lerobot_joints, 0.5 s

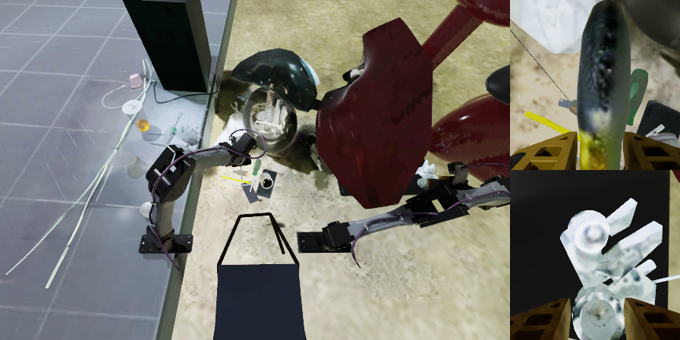R joints -79 151 146 -88 -50 -92, 220 -766 108, 74 19 -65, 22 -98 -3, 31. L joints -43 119 78 -24 -17 -45, 375 27 32, 49 -5 -87, 8 -99 11, 26. Camera -136 -27 896, 46 -1 -89, -2 -100 1
{"right_j1.pos": -78.5, "right_j2.pos": 151.2, "right_j3.pos": 145.9, "right_j4.pos": -87.8, "right_j5.pos": -49.7, "right_j6.pos": -91.8, "right_grip.pos": 33, "left_j1.pos": -42.8, "left_j2.pos": 118.9, "left_j3.pos": 77.5, "left_j4.pos": -23.9, "left_j5.pos": -17.2, "left_j6.pos": -45.4, "left_grip.pos": 28}

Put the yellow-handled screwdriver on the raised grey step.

{"right_j1.pos": -78.5, "right_j2.pos": 150.3, "right_j3.pos": 143.5, "right_j4.pos": -85.4, "right_j5.pos": -49.4, "right_j6.pos": -91.8, "right_grip.pos": 0, "left_j1.pos": -42.8, "left_j2.pos": 118.9, "left_j3.pos": 77.5, "left_j4.pos": -23.9, "left_j5.pos": -17.2, "left_j6.pos": -45.4, "left_grip.pos": 0}
